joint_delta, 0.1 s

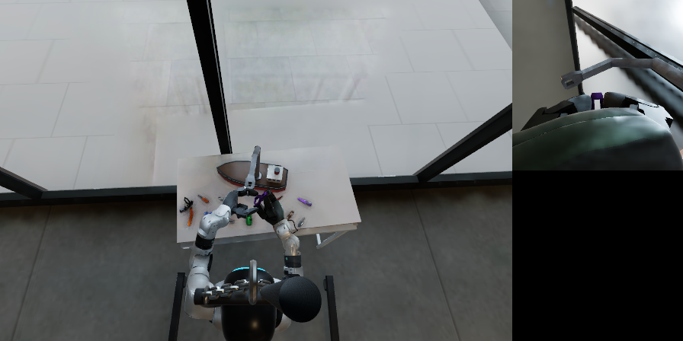R joints -12 -1 -3 -6 74 30 -8, 329 -57 230, 36 30 88, 92 5 -39, 13, tips -28 76 130, -23 90 127, -57 44 58. L joints -37 14 -5 -12 -48 72 21, 318 -21 209, 6 -98 16, 92 -1 -39, 59, tips 27 43 123, 28 110 128, 50 34 46. Camera 26 -8 1100, 42 -2 -91, -2 -100 1

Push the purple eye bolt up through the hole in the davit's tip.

R500500500500500500500487i500501500 L499498479513517464485496t500499500i500501500
